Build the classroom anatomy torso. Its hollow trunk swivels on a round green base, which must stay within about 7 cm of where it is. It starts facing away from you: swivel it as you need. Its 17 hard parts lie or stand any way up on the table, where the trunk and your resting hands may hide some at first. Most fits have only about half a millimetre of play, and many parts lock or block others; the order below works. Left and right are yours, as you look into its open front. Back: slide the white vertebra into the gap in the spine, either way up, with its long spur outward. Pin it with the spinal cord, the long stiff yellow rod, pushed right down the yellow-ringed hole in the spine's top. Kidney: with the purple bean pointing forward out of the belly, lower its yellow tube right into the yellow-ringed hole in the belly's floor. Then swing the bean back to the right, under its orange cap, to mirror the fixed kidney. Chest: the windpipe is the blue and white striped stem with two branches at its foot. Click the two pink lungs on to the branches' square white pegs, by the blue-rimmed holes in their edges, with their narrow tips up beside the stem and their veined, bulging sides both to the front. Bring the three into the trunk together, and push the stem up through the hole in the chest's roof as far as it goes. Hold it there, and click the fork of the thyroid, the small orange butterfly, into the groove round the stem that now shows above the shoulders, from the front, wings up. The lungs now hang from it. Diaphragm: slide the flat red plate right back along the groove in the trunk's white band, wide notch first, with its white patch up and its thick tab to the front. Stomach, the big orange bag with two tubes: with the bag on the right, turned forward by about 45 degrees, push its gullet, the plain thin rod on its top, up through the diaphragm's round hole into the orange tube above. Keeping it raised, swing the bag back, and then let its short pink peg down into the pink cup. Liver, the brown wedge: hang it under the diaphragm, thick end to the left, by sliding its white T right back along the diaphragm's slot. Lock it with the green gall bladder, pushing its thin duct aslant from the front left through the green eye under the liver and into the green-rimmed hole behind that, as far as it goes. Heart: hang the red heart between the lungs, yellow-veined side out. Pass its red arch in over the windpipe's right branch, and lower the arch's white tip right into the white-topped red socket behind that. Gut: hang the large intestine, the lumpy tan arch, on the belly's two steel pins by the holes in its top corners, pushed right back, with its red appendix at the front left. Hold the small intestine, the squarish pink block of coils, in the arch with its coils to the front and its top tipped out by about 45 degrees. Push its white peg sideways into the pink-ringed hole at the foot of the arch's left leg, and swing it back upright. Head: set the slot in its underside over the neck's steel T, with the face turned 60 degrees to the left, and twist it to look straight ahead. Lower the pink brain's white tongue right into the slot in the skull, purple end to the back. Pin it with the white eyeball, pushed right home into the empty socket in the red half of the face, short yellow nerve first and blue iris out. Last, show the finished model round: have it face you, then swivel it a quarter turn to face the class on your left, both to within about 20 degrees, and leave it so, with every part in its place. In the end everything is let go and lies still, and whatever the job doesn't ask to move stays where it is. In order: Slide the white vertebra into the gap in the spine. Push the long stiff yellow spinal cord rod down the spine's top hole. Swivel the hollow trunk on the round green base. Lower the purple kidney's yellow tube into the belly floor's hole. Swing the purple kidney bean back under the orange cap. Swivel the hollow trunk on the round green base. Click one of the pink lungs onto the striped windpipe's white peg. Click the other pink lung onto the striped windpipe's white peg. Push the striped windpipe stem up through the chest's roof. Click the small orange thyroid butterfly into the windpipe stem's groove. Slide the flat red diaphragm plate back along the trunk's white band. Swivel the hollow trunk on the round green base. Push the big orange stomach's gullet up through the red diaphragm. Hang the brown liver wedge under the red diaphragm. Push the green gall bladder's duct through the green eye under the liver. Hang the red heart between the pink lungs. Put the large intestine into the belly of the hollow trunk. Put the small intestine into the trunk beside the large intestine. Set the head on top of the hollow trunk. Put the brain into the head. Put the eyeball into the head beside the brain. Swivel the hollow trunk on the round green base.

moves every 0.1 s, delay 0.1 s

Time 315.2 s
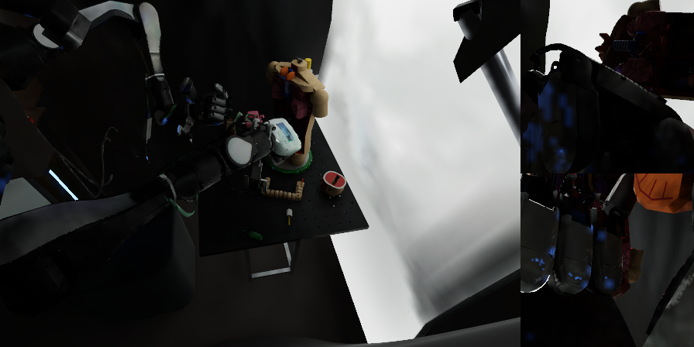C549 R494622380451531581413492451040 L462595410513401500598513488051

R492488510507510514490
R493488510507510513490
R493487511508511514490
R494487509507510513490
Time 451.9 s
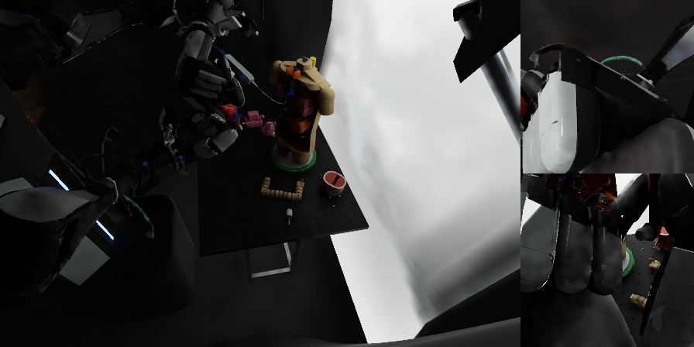C549 R483594362592513464465489407007 L483584369516597482457491410051

L499504498500500500466
L499501499500500500466
L498499499500500500478
L499499499500500500486
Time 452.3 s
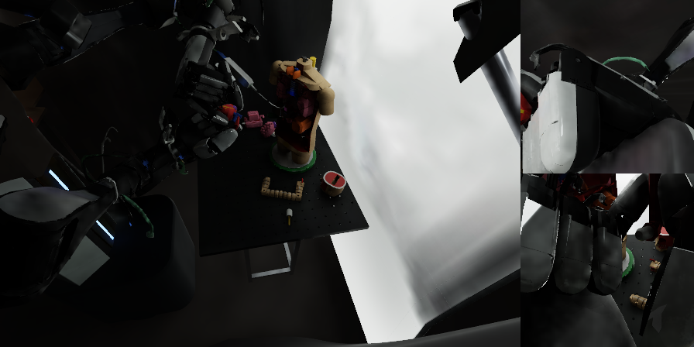C549 R483594362592513464465489407007 L483586369516597482457491410037

L499499499500501500486
L499499499500501500486
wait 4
R500500500500500500525
R500500500500500500525
R500500500500500500518
R500500500500500500512
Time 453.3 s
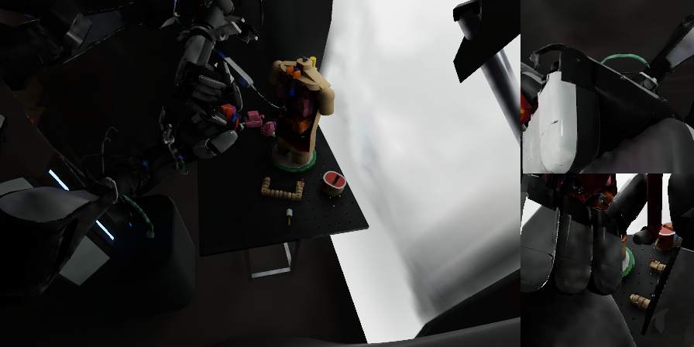C549 R483594362592513464465489407017 L482586369516597482456491411037

R500500500500500500508
R500500500500500500506
R500500500500500500506
R500500500500500500505
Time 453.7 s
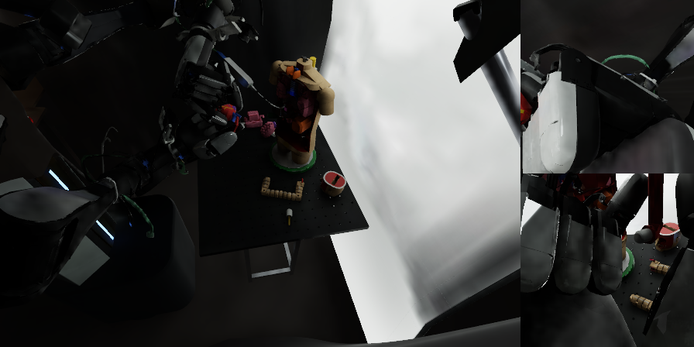C549 R483594362592513464465489407022 L482586369516597482456491411037

R500500500500500500505
R494501502500500500505
R489502504
R490502505
R490503506
R490502505
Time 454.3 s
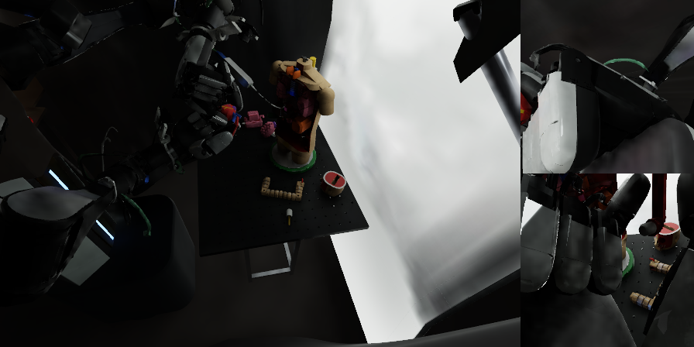C549 R481594362592512463464489407023 L483586369516597482456491411037

R490503504
R491503504
R492502504
R492502504
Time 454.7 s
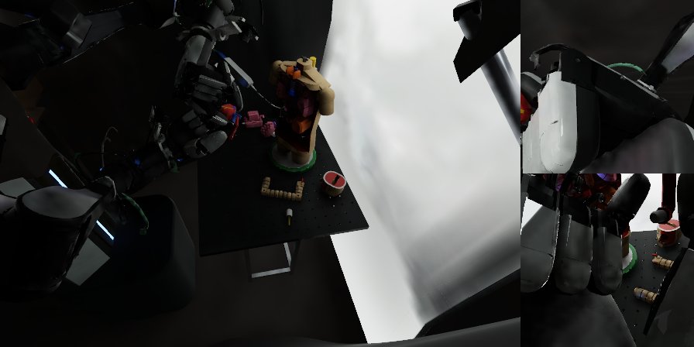C549 R478594363592512463464489407023 L483586369516597482456491411037

R492502504
R494502504
R497502502
R499501501
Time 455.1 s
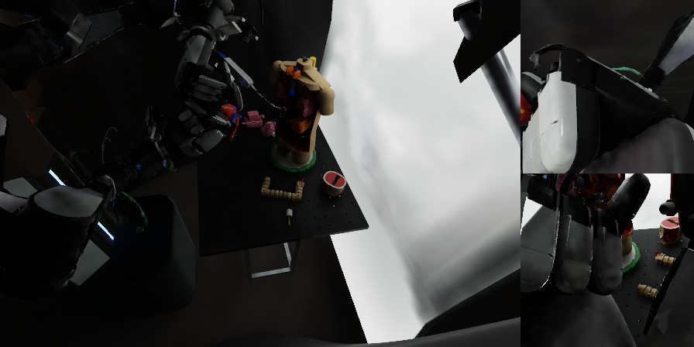C549 R476594364592512463464489407023 L483586369516597482456491411037

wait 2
R489505510500495507500
R479509519501491513500
R472511523501488515500
R471511521500488515500
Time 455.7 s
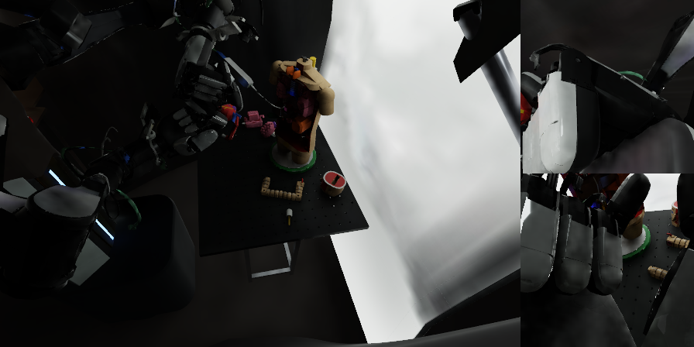C549 R471597368593522469472485405023 L483586369516597482456491411037

R473516516498490517500
R475518511497492517500
R484523500495496517500
R493528492493500516500
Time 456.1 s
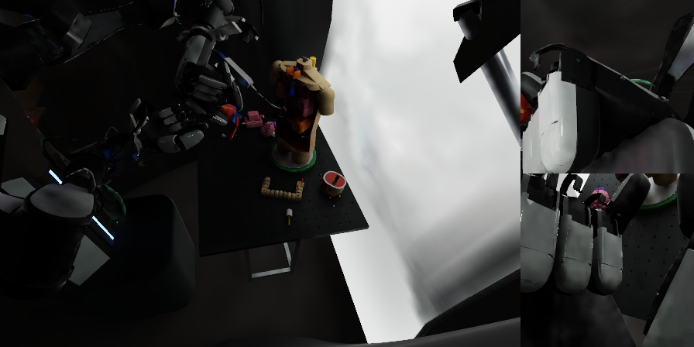C549 R461604374588543480489478403023 L483586369516597482456491411037

R504528482492505513500
R510526477492507511500
R511520479493507507500
R514518476493508506500 L494503497499500506490
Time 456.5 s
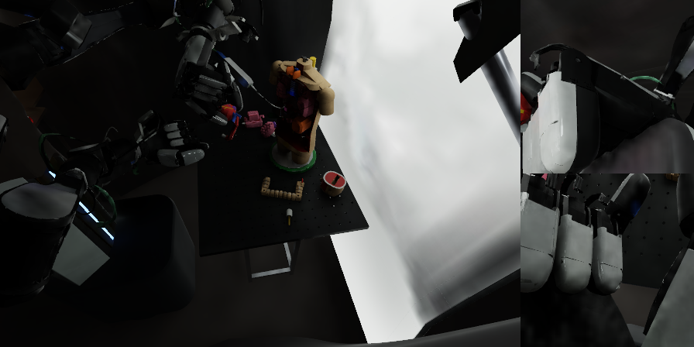C549 R461615368578556471488467406023 L483586369516597482456491411037

R515519473493509506500 L487506493498500511490
R515518473493509506500 L486506492498500512490
R516516471494509505500 L486506493498500512490
R516516469494510505500 L485505493498501513490
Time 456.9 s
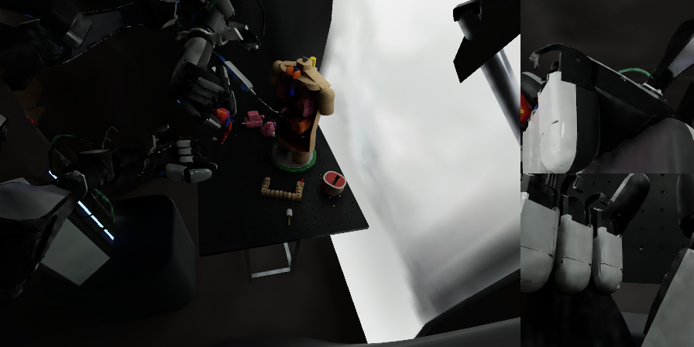C549 R466623359568560458482458411023 L478587367503598480459483410037

R516514469494510504500 L486505493498501513490
R515514468494511505500 L486505493498501512490
R514514467495511505500 L485504493498501513490
R514512468495511504500 L486503494499500513490
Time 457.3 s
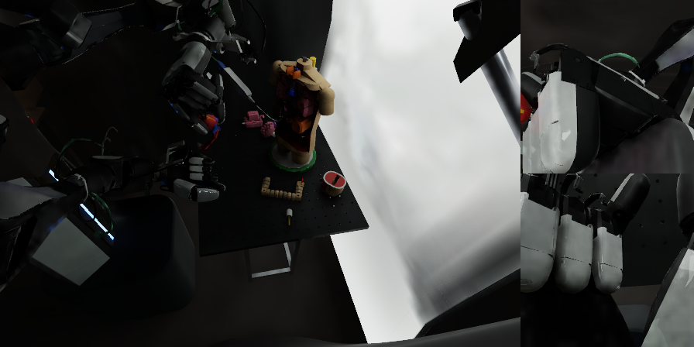C549 R471629347557561445474450418023 L472589364485596477462473412037

R514510467495512504500 L486502494499500513490
R513511465496512505500 L486502494498501513490
R512508468497511504500 L487502494498501512490
R512507466497512504500 L487501494498501512490
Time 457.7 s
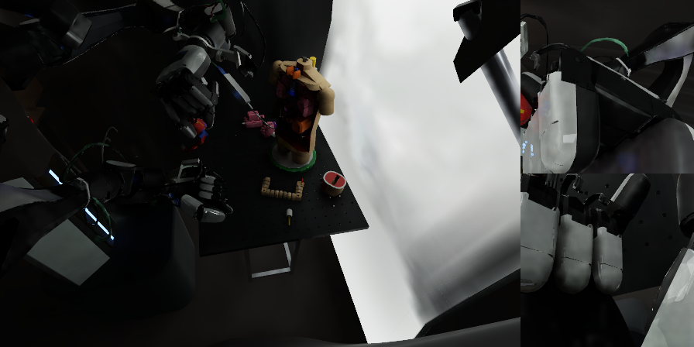C549 R475633335543561433465443425023 L466590362468591475467465412037

R511508464498513505500 L486500494498501514490
R510506467498512504500 L487500495499501512490
R509505466498513503500 L488500496499501512490
R508505464499514504500 L486498495498501514490
